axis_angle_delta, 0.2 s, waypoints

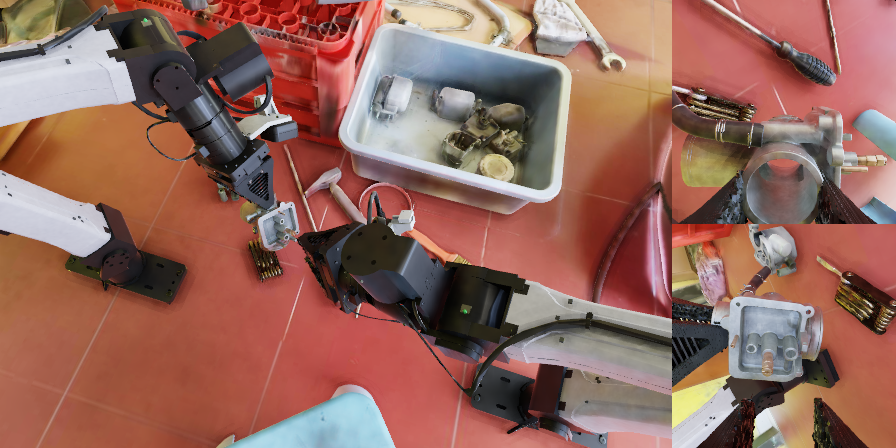R 76 35 185, 30 79 -54, -41 -41 -82, 30. L 130 132 175, -20 -46 -87, -32 -81 50, 33. Camera -113 -59 728, 39 12 -91, 31 -95 1

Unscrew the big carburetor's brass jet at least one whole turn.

right position: 0.8 0.8 0.1; rotation: 0.70 0.47 -0.53 2.1; gripper: 3.0
left position: 0.0 0.0 0.0; rotation: 0.06 0.60 -0.80 0.1; gripper: 0.0
